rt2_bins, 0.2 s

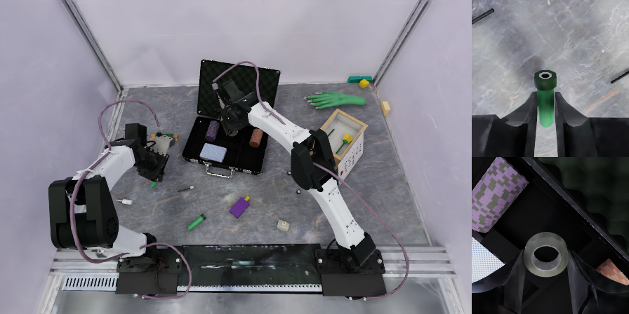R 463 57 72, 49 27 -83, 48 -88 0, 43. L 275 317 41, 29 -15 -95, -45 -89 0, 16. Camera -112 15 859, 49 3 -87, 1 -100 -3

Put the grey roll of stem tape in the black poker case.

0 128 128 128 128 128 129 255 128 128 128 128 128 128 255
